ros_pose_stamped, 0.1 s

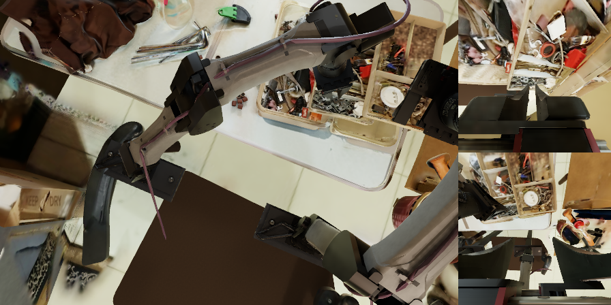R 268 -277 316, 48 -1 -88, 0 -100 1, 87. L 328 -148 152, 16 -25 -96, 52 -80 29, 13. Camera 9 -19 853, 14 6 -99, 39 -92 0
right_pose: {position: {x: 0.2684, y: -0.2770, z: 0.3157}, orientation: {x: 0.969, y: 0.003, z: 0.246, w: 0.005}}
right_gripper: {position: 0.0870}
left_pose: {position: {x: 0.3284, y: -0.1477, z: 0.1523}, orientation: {x: 0.948, y: 0.280, z: 0.043, w: 0.143}}
left_gripper: {position: 0.0132}

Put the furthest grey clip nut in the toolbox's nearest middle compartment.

right_pose: {position: {x: 0.2684, y: -0.2769, z: 0.3159}, orientation: {x: 0.969, y: 0.003, z: 0.247, w: 0.005}}
left_pose: {position: {x: 0.3279, y: -0.1520, z: 0.1473}, orientation: {x: 0.947, y: 0.286, z: 0.053, w: 0.136}}
left_gripper: {position: 0.0086}
